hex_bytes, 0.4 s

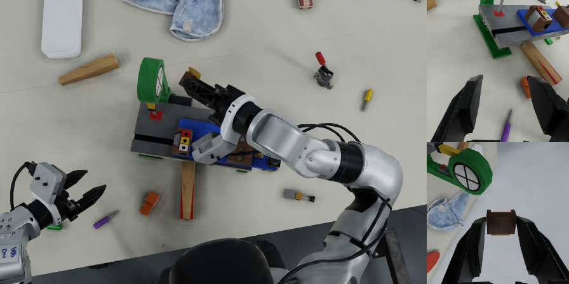R -31 645 259, -73 36 59, -46 -89 -2, 31. L -229 815 138, 61 52 60, 78 -26 -57, 48. Camera 926, 0 97 26, 100 0 0

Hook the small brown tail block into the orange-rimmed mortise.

5C557F778AD0747DE3FFF800800800800800800660
